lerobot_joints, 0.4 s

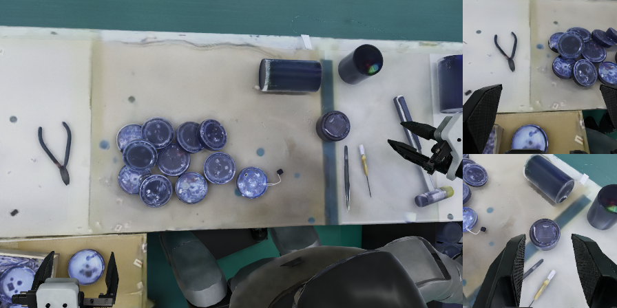R joints 28 -44 -68 -39 31 62 74, 160 -278 182, 68 40 -61, 46 -88 -7, 37. L joints 22 40 72 -46 -21 72 -81, 161 276 181, 73 -34 -59, -38 -92 7, 82. Camera 212 137 863, 3 -18 -98, -35 -92 16
{"right_j1.pos": 28.2, "right_j2.pos": -43.5, "right_j3.pos": -68.0, "right_j4.pos": -38.6, "right_j5.pos": 30.7, "right_j6.pos": 62.2, "right_j7.pos": 74.3, "right_grip.pos": 45, "left_j1.pos": 22.2, "left_j2.pos": 39.9, "left_j3.pos": 72.1, "left_j4.pos": -46.4, "left_j5.pos": -20.5, "left_j6.pos": 72.1, "left_j7.pos": -80.8, "left_grip.pos": 100}

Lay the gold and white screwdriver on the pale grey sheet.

{"right_j1.pos": 32.5, "right_j2.pos": -69.4, "right_j3.pos": -47.3, "right_j4.pos": -12.3, "right_j5.pos": 24.4, "right_j6.pos": 19.4, "right_j7.pos": 91.4, "right_grip.pos": 31, "left_j1.pos": 22.2, "left_j2.pos": 39.9, "left_j3.pos": 72.1, "left_j4.pos": -46.4, "left_j5.pos": -20.5, "left_j6.pos": 72.1, "left_j7.pos": -80.8, "left_grip.pos": 100}
